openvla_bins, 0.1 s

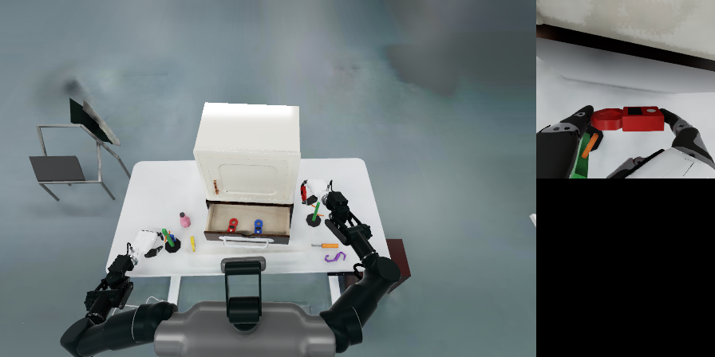R 148 67 1302, -40 36 85, -7 -93 36, 64, tips 10 97 204, 9 186 212, -5 121 139, -23 127 137, -41 133 146. L -443 272 1290, 35 25 90, 10 -97 23, 22, tips 4 112 199, 6 163 204, 14 120 137, 31 123 129, 49 129 136. Camera 1267, 1 -57 -82

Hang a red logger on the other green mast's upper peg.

126 129 132 124 129 134 48 128 128 128 128 128 128 128 128 128 128 128 128 128 128 128 128 128 128 128 128 128 75 128 128 128 128 128 128 128 128 128 128 128 128 128 128 128
